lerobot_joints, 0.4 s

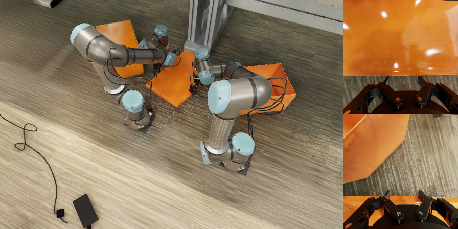R joints 123 -85 121 -125 -90 -42, 307 42 88, -1 -1 -100, -97 26 1, 88. L joints 70 -99 134 -125 -89 -94, 382 318 91, 0 1 -100, -97 26 0, 87. Camera -605 -205 1298, 48 22 -85, 42 -91 0
{"right_j1.pos": 122.6, "right_j2.pos": -85.4, "right_j3.pos": 121.4, "right_j4.pos": -125.3, "right_j5.pos": -90.3, "right_j6.pos": -42.5, "right_grip.pos": 100, "left_j1.pos": 70.4, "left_j2.pos": -98.5, "left_j3.pos": 133.7, "left_j4.pos": -125.2, "left_j5.pos": -89.5, "left_j6.pos": -94.4, "left_grip.pos": 100}

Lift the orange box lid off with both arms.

{"right_j1.pos": 122.6, "right_j2.pos": -77.2, "right_j3.pos": 126.2, "right_j4.pos": -138.8, "right_j5.pos": -89.9, "right_j6.pos": -42.4, "right_grip.pos": 100, "left_j1.pos": 70.3, "left_j2.pos": -88.5, "left_j3.pos": 140.0, "left_j4.pos": -141.4, "left_j5.pos": -89.7, "left_j6.pos": -94.3, "left_grip.pos": 100}
